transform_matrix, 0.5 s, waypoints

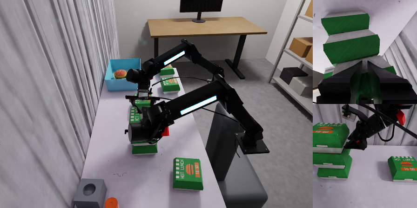R 494 100 173, 8 80 -59, -100 3 -9, 60. L 498 242 175, 28 -62 -73, 95 10 29, 10. Camera 473 818 794, -5 -78 -62, -100 7 0
right matrix: 0.053 -0.996 0.075 0.494 -0.595 0.029 0.803 0.100 -0.802 -0.088 -0.591 0.173; gripper: 0.060
left matrix: 0.105 0.953 0.284 0.498 0.778 0.099 -0.621 0.242 -0.620 0.286 -0.731 0.175; gripper: 0.010

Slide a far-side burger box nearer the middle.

right matrix: 0.043 -0.996 0.081 0.456 -0.620 0.037 0.784 0.074 -0.783 -0.084 -0.616 0.176; gripper: 0.072
left matrix: 0.095 0.955 0.282 0.452 0.781 0.104 -0.616 0.270 -0.617 0.279 -0.736 0.180; gripper: 0.050
